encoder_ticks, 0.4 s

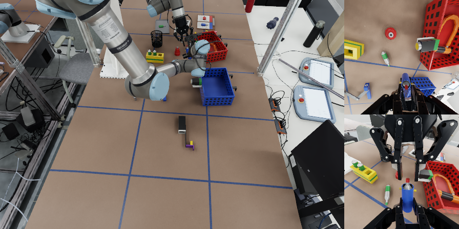R joints 38 -43 59 -20 138 -27, 475 17 112, -18 67 -72, 90 41 15, 29. L joints -29 -121 -103 -118 -97 -181, 448 54 174, 32 -40 -86, 93 29 22, 32. Camera 416 -1124 1014, -3 58 -82, 100 6 1
2477,1561,2721,1818,3615,1743,29,1719,672,872,710,939,-11,32

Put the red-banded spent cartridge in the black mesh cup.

2477,1561,2721,1818,3615,1744,0,1719,661,895,701,935,-8,32
